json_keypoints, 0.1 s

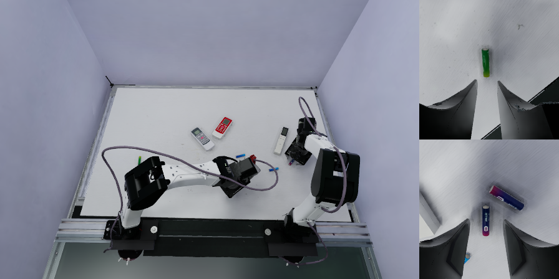R 312 -370 21, 26 -22 -94, -64 -77 0, 42. L 154 -76 49, 19 -28 -94, -81 -58 1, 25. Camera -148 0 962, 51 1 -86, 2 -100 0
{"right": {"points": [280.0, -343.7, 133.3, 331.4, -346.3, 20.6, 291.8, -393.6, 20.5]}, "left": {"points": [131.0, -42.4, 161.6, 136.1, -89.4, 49.0, 172.6, -63.1, 48.7]}}

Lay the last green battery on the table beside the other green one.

{"right": {"points": [275.7, -342.8, 150.3, 322.6, -342.9, 35.3, 282.2, -392.3, 36.6]}, "left": {"points": [138.8, -52.6, 142.3, 145.5, -100.2, 30.0, 181.7, -73.2, 29.8]}}
